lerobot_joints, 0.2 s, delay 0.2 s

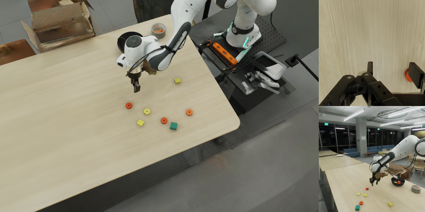R joints 0 44 -2 -89 4 140 9, 729 -18 72, 9 2 -100, 24 97 4, 55. Camera 1014 682 1303, -25 -38 -89, -85 53 0
{"j1.pos": -0.3, "j2.pos": 43.7, "j3.pos": -1.9, "j4.pos": -89.2, "j5.pos": 4.2, "j6.pos": 139.6, "j7.pos": 9.3, "grip.pos": 65}

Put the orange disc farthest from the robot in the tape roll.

{"j1.pos": 4.7, "j2.pos": 61.3, "j3.pos": -3.8, "j4.pos": -59.7, "j5.pos": 1.8, "j6.pos": 128.7, "j7.pos": 16.8, "grip.pos": 64}
